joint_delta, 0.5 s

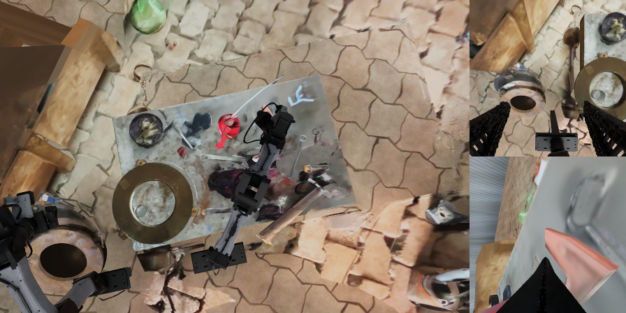R joints -38 145 105 -7 -40 34, 542 -515 12, 80 18 -57, -44 -47 -76, 0. L joints 13 78 98 -84 5 11, 277 281 306, 45 2 -89, 1 -100 -2, 94. Camera 117 -317 1457, 18 -4 -98, -21 -98 0

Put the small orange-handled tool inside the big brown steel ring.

R489490501446526477500 L500500500500500500501
